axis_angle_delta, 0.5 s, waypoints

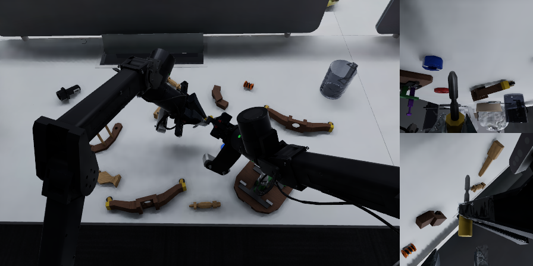R 411 -35 114, 73 43 -52, 7 72 69, 30. L 445 8 86, -6 -69 -72, 100 -8 -1, 13. Camera 4 4 707, 54 2 -84, -1 -100 -3

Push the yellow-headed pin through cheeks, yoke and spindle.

right position: 3.0 2.4 -1.6; rotation: 0.93 -0.34 0.11 3.0; gripper: 3.1
left position: -0.1 -0.3 0.0; rotation: -0.85 0.44 -0.29 1.4; gripper: 0.0
